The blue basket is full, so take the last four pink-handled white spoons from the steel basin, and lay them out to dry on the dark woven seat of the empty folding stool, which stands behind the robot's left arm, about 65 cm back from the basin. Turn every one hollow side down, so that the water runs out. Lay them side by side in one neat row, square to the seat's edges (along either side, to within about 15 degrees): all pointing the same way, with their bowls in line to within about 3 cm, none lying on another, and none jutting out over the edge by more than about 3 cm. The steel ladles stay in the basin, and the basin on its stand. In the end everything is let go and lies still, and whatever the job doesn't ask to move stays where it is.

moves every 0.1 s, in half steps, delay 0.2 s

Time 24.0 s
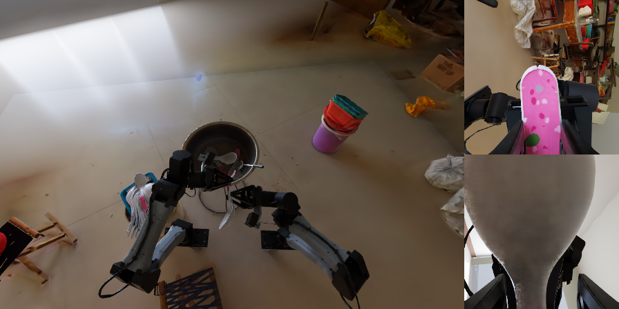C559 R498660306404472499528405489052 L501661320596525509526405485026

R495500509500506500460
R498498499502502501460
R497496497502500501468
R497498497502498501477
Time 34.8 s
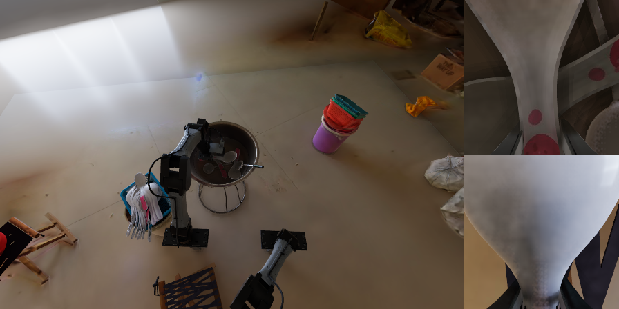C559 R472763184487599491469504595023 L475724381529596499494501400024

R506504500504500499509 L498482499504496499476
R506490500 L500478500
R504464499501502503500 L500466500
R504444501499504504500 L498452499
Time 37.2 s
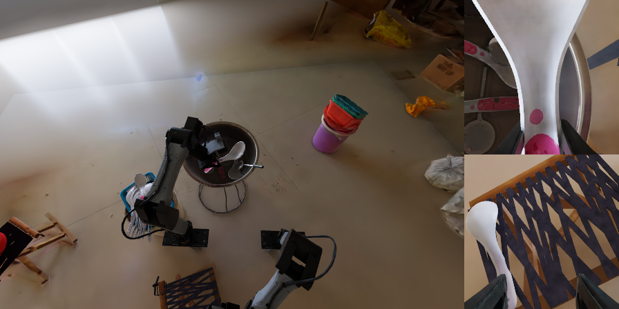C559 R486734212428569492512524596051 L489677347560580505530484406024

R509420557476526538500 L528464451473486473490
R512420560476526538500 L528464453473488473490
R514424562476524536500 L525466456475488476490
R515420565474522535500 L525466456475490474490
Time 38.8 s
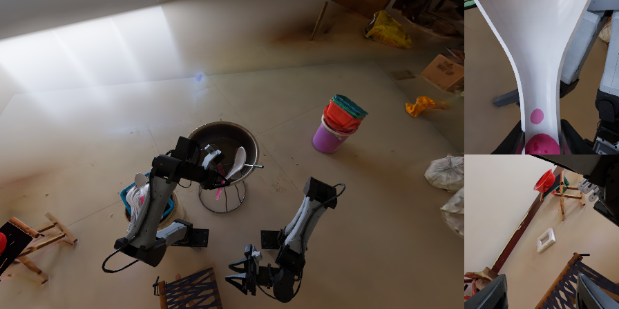C559 R499695250401513510516573567051 L498661319585552497538435434024

R525442573480520527500 L519480490477494477490
R521452565483518524500 L518482492480494480490
R522452568481520523500 L517482493478494479490
R521446571478522524500 L519480494478494479490
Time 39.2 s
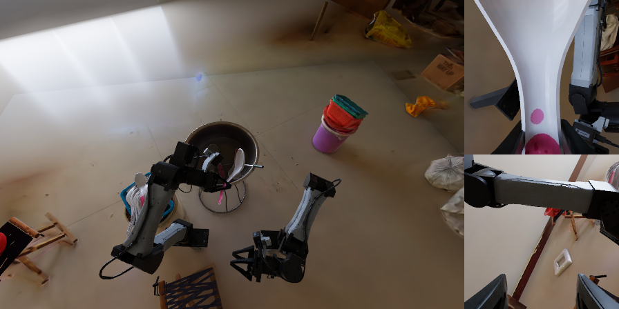C559 R503686260402500518510583556051 L500660315589545496536424445024

R517454564479520522500 L515482499482496481490
R519452566478520524500 L515484499479494482490
R520448569475522527500 L515484499475494480490
R517456557479516522500 L515486501483496483490
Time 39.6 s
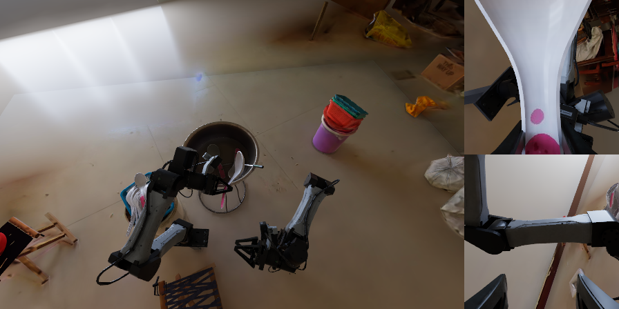C559 R505680270405492529506589545051 L501660312592539495533416457024

R517452559474518525500 L515484501481496482490
R516452561473518527500 L516486504481494482490
R512462549479514522500 L513488505485496484490
R511462545478514524500 L512486507485496484490
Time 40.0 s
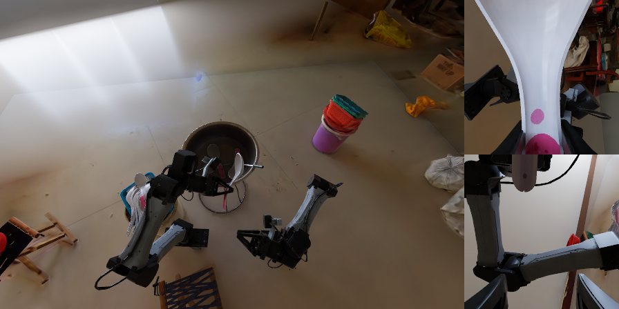C559 R507673278409486540500594533051 L502660311594533495530410469024

R509458539478514526500 L512484507485496484490
R508460537478512524500 L512488507486496486490
R504460531478512524500 L511488506486496486490
R505460527478510524500 L510486508490496488490
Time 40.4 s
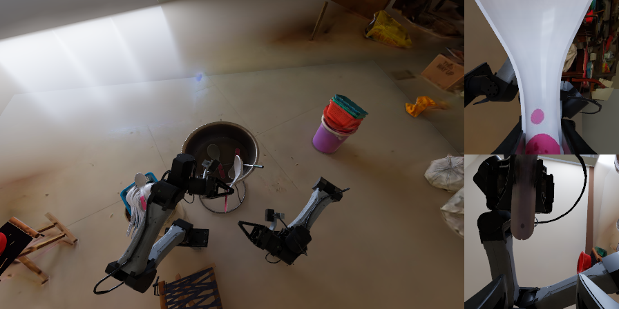C559 R509670286416483552495597523051 L502661310596528496526405481024

R503466522481508523500 L510488508490496488490
R501470520484508520500 L510488508493498489490
R501472520484508520500 L509488510493498489490
R500472517484508520500 L509490510493498489490
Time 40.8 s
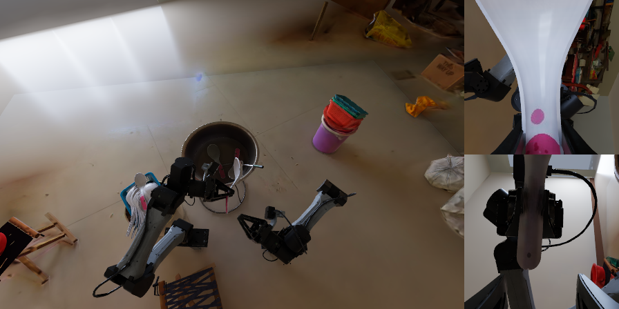C559 R509666290422482559488598514051 L503661309597524497523403490024

R500474517485508518500 L508490507493496489490
R501478515486506516500 L508488507495498490490
R503478514488506515500 L507486509497498490490
R503484510491504512500 L506486513502498494490
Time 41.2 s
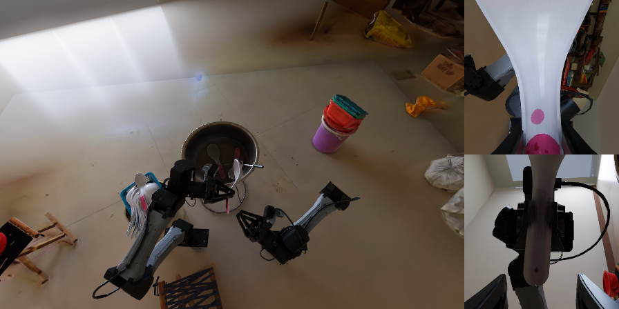C559 R508664292426482565482598507051 L503662308598521497521402499024

R502486505497502508500 L507486511504500495490
R504486506500500506500 L505486510508500495490
R504486506 L505486510508500495490
R504486506 L505488508508500496490
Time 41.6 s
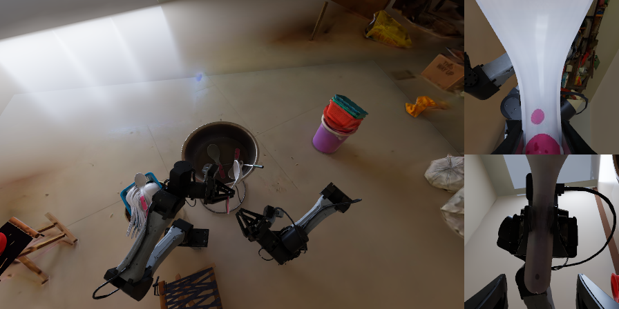C559 R508664293428482567479598503051 L503662308598519498519402503024

R503488503 L504494506
R502488501 L502498505
R499490497 L501500504
R499492497
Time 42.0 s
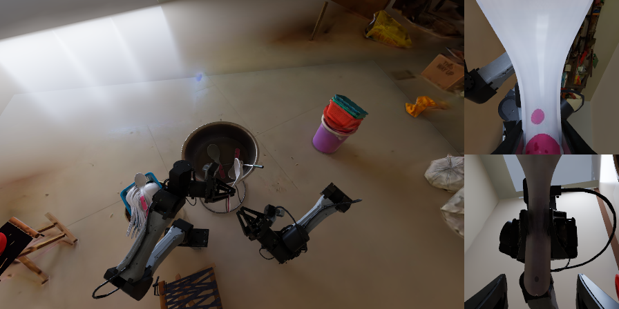C559 R509663294429482568477597502051 L504660309598517498517402500024

R498494499
hold
hold
hold
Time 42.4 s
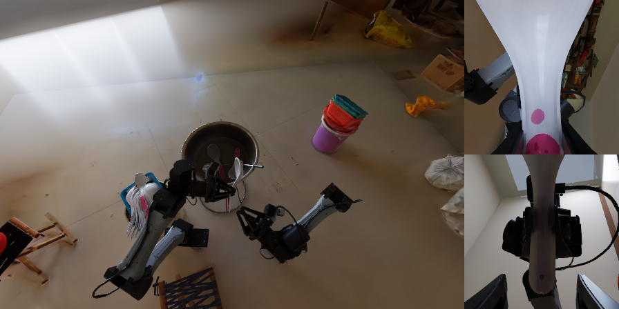C559 R509662294429480568475597503051 L504661310598517498517402500024

hold
hold
hold
hold
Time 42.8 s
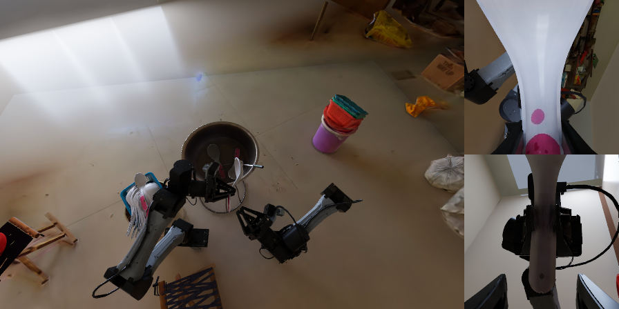C559 R508662294429480567476597504051 L504661310598517498517402500024

R490498509497500501500
R481498518496500501500
R466496530
R445502529499494496500
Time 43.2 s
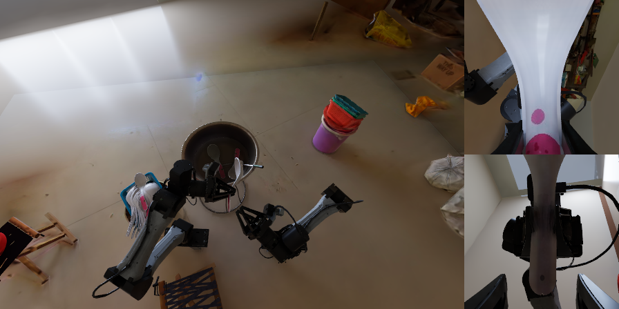C559 R508661295430480568475597503051 L504661310598517498517402499024

R439512521501490492500
R443516511501486492500
R456520497498486493500
R473514492499490496500 L501498498
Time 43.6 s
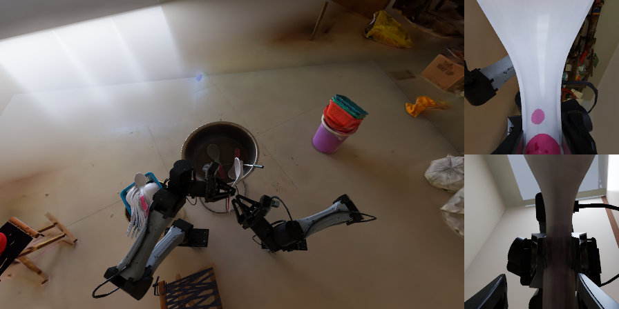C559 R504658303433479571473596504051 L504661310598518498518402499024

R488506493498494499460
R496500499497498503460
R500498500497500503468
R499500502499500502475
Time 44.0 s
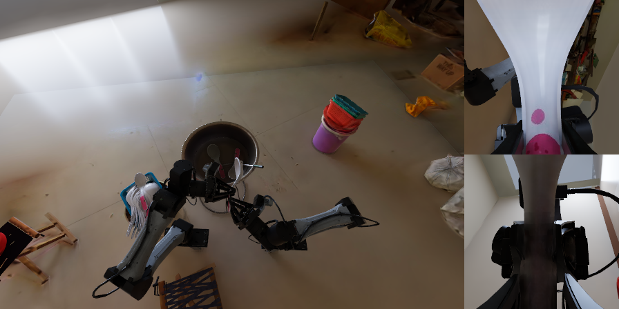C559 R499660302428481567477597502029 L504661310598518498518402499024

R499500502499502502475
R499500502499500502475
R500498500 L500496500501500498524
R500500500 L500496500501500498524
R503500497 L496496501501500498521
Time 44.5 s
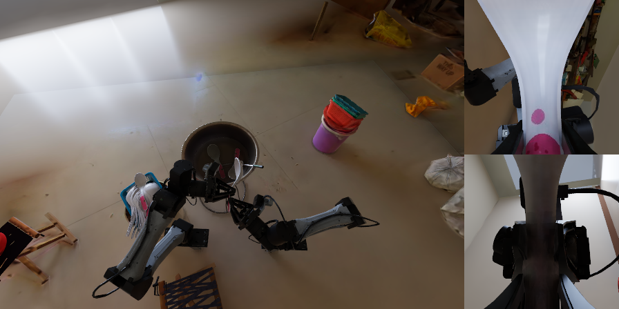C559 R499660302428481567476597502025 L504661310598518498518402499025

R510502495 L489496500
R521506484503500499490 L477494498
R533510474504498495490 L467494498
R544520461510494489490 L461500496499504504500
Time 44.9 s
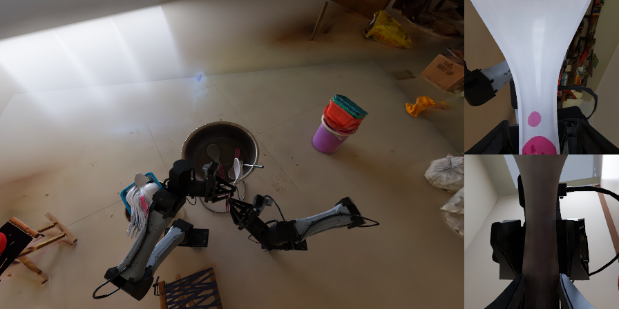C559 R499660301427481566476597502025 L503660310598517499517402499047

R550526456516494485490 L462510495495506509500
R546540451523490477490 L469526497492506516500
R539546450529490472490 L474536497491504520500
R532550452529490472490 L481546500491502524500
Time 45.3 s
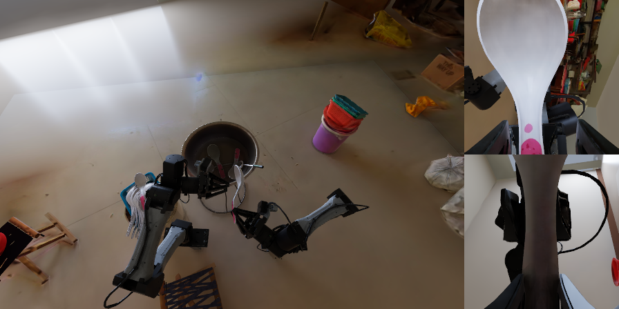C559 R503663292420480557479598504025 L497657313598520503520402496047

R524554451529490472490 L485548507494498530500
R513556452529490472490 L487554519495496532500
R505560451529490472490 L487556529494492534500
R499564451527488473490 L489558536494492534500
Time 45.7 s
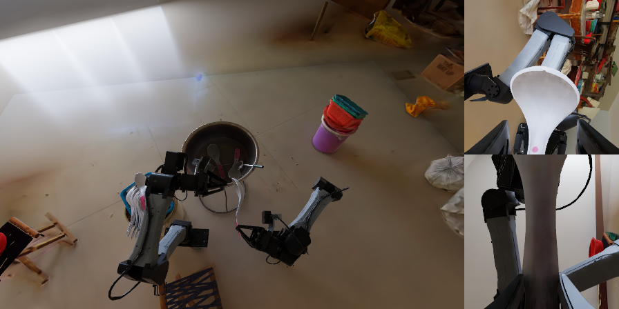C559 R507670280411483543489598517025 L495662316595531503531405498047

R494568447526486475490 L490556539494492534500
R487574442527484473490 L492554540495492532500
R482582438529482474490 L491552542497490533500
R479584435529480474490 L491552543497490531500
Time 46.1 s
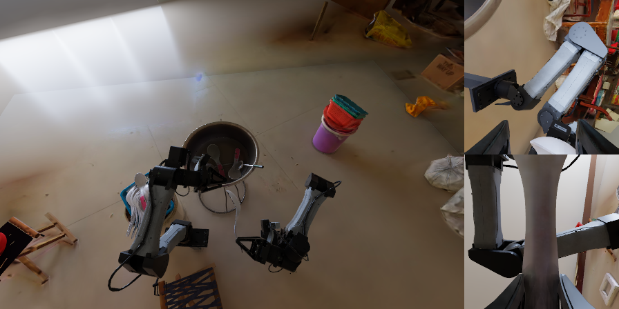C559 R506677271406488533498596528025 L494669322589545506545411502047

R478580432528478476490 L492550546497490531500
R477576430525476477490 L491550548497488531500
R476568432521474478490 L491550548497488533500
R475562434518474481490 L491550548497488533500
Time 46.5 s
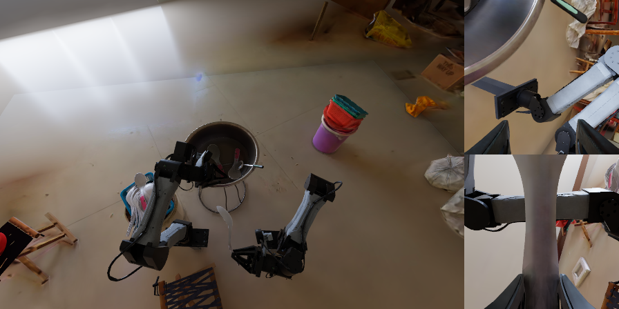C559 R502689262403497522507590543025 L493676329581558509558418504047

R474554437515476482490 L491550548497488533500
R471554439515478482490 L491552548497486533500
R471548440514478486490 L489552547497486533500
R469544440511478487490 L489550547496484535500
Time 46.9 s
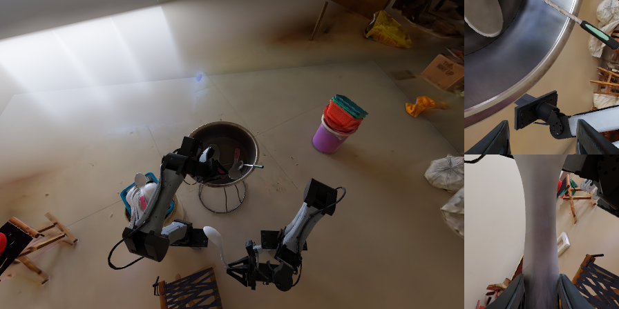C559 R498702251401509508512581558025 L493682336571569512569428506047

R469538440511478487490 L489550549496484535500
R467532437513476488490 L487550546497484537500
R466532436515474488490 L486550544497484537500
R467540439517474487490 L485548541496484539500
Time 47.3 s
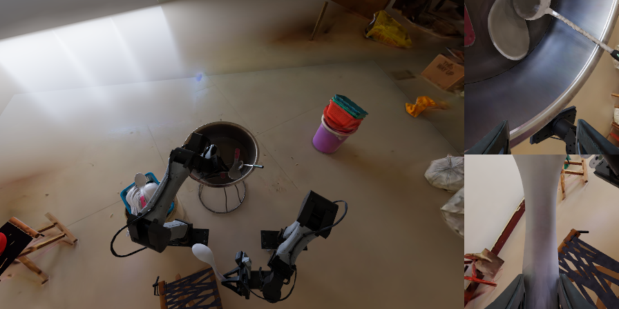C559 R493714242402522498515571569025 L493688343560579514579439510047

R467542439520472486490 L484546539496484539500
R467542437522470487490 L483544534497484537500
R467540437524470485490 L483542530497482537500
R468544442527468484490 L482538525496484535500
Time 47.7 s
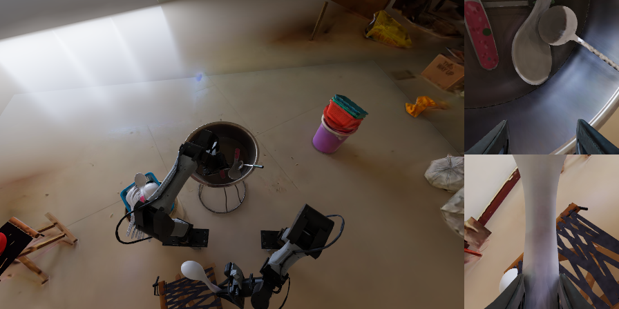C559 R488724233407535488513561578025 L493694350545588517587453513047

R471548445532466482490 L481536523496484535500
R475552453535466479490 L479534518494484534500
R480554455538466478490 L479534511494484534500
R485552460538466478490 L478532507492486533500
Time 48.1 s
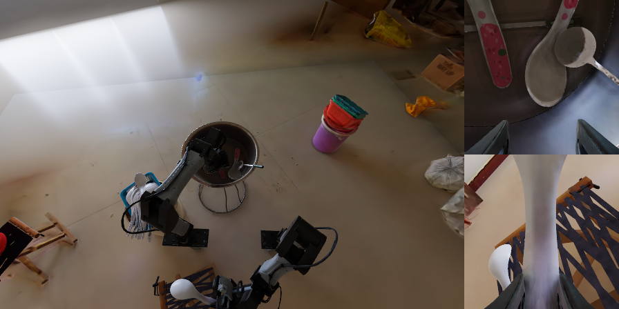C559 R482732223414547479506550586025 L493698355532593520592465518047

R488552468540466478490 L476532502493486531500
R494548476540468478490 L475530499491486531500
R495544483537470479490 L474528497491488531500
R500538489535472481490 L475526497491488531500
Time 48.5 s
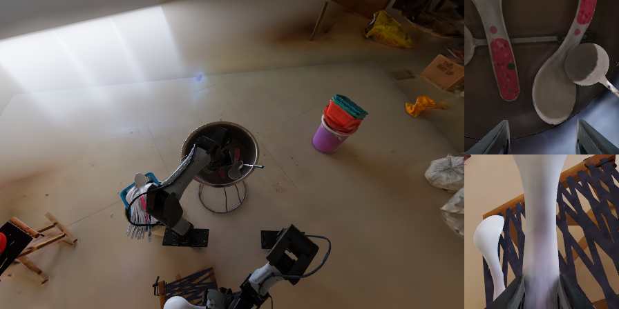C559 R479740216426562473496536593025 L494700358521595522594475522047

R501534492534474483490 L474528495491488531500
R503532497531476484490 L473528492491488531500
R503528497531478486490 L473526492490488533500
R505520504525484490490 L474522490492490527500
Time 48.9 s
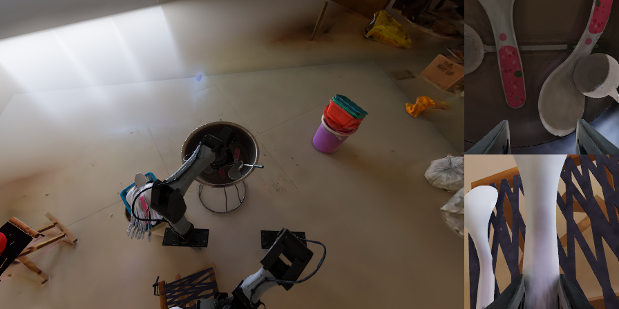C559 R478745213437573473486524596025 L493702359511597522595483525047

R504518506525484490490 L474522490492488529500
R502518505526482488490 L470522489492488533500
R501518503528480489490 L472524490491488537500
R503518503528480489490 L472524490491488537500
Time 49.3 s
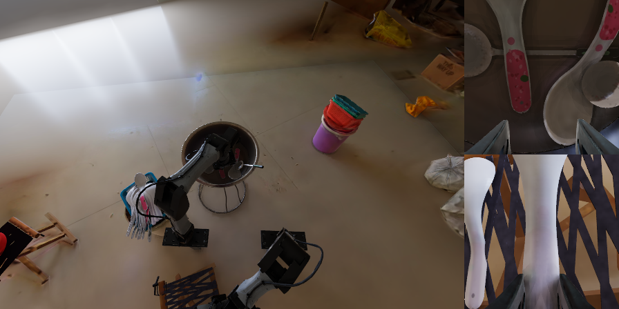C559 R479748212446580475478515596025 L493703360503597522596491528047

R506516506525482490490 L469520487492488533500
R505514508522486491490 L467518486491488531500
R503510510517492495490 L468514484491490524500
R500506511511496500490 L469512485492494521500
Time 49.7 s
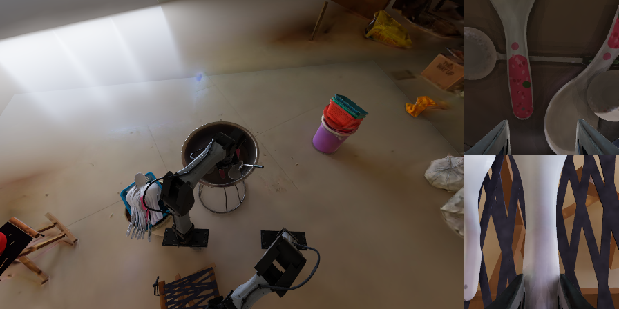C559 R479750211454586478470508595025 L494705361493597522595500531047

R498504510508498501490 L470512483491496518500
R497502509508498503490 L472512483491496518500
R495500507507500505490 L475512482492496516500
R494500504504500506490 L478512485493498514500
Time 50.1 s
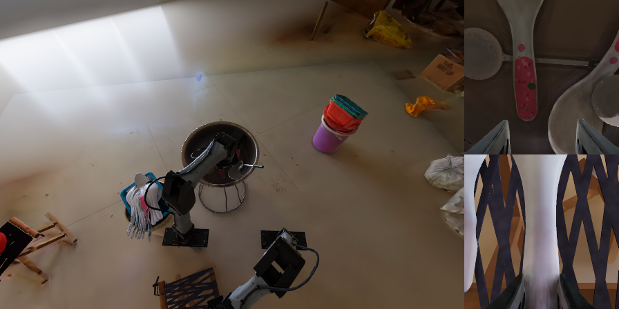C559 R480751211458588480468506595025 L493705362489597522594503533047

R492500504504500506490 L484508490494498511500
R495500502 L490508492495500507500
R496498501 L495506496
R496498499
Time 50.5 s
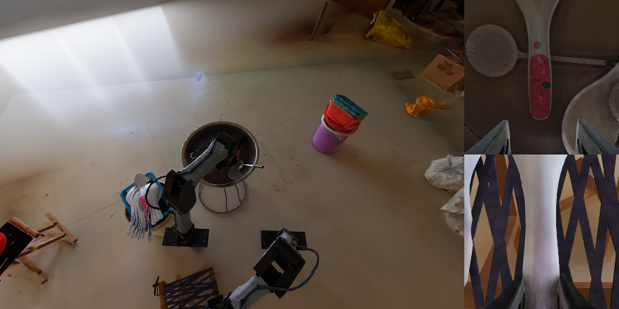C559 R480751212457588482467504594025 L490706360483597519593510535047

R496498499
R497498497
hold
hold
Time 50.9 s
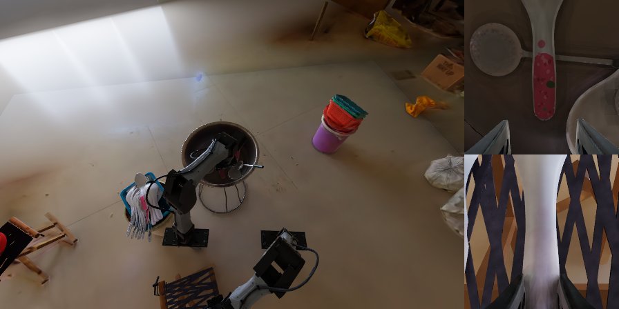C559 R479751212456588483467502594025 L490706360482597518593511535047

hold
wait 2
R500512494497502503490 L499520502
R500522487497502508490 L496538505501500503500
R500542481495502513490 L494560511
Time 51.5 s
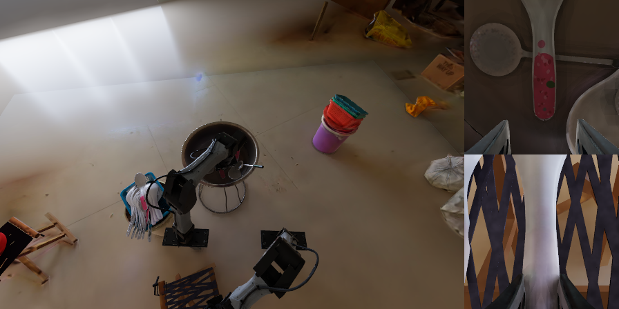C559 R478751212455588482467503594025 L490706360482597518593511535047

R504556476495502515490 L493568519506500502500
R504556476493504514490 L495566526509500499500
R498544476492504516490 L495562530509500499500
R492526482491504514490 L497546533510500497500
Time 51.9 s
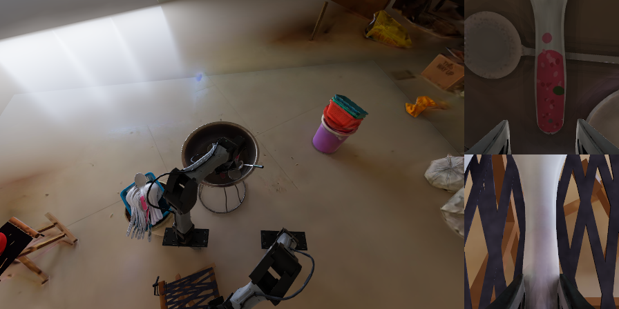C559 R479758210451585482467501594025 L488716358479596516593515534047

R492516487492504510490 L495534532508500496500
R495510492494504506490 L497518525508500496500
R499510496497504503490 L500508519507500498500
R505510498 L499502515505502498460
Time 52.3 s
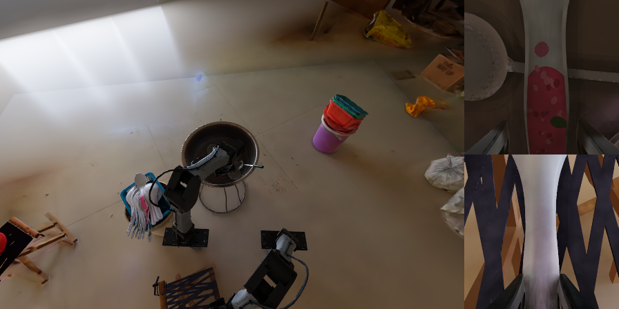C559 R478764208447582480467502595025 L488724360479596517593514534047

R506508500 L496500511503500499460
R507504498498502499514 L495502509502500501472
R507504498498500499508 L495502507502500501475
R507494498498500499507 L495494507502500501475
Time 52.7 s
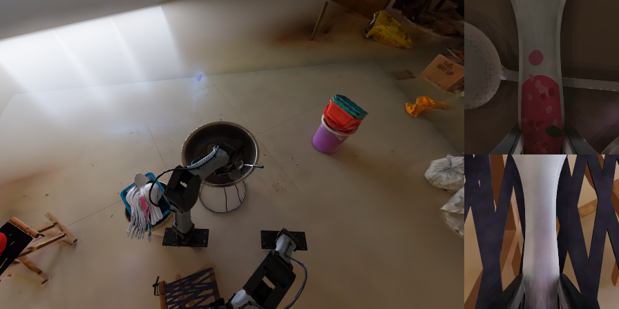C559 R477765208446582480468502595025 L488724361480596519593513534025

R508488501 L496484505502500501475
R509468505 L499460504
R508446507498502499500 L499434504
R507422522494502506518 L501406504506504496490
